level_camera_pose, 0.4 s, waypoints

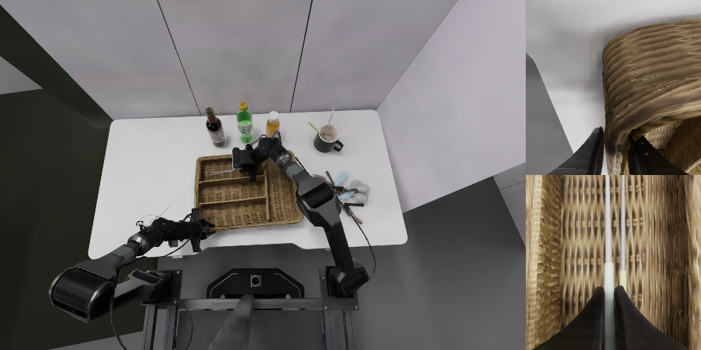R -76 968 382, -48 87 -4, -12 -2 99, 6. L -182 944 142, 52 84 16, -9 -13 99, 17. Camera 1012, 1 94 35, 100 -1 0
R481742346452587496488498599006 L454736285552584516491487599017

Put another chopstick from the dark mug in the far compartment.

R481744345452588495489500599000 L454736285552584516491487599008
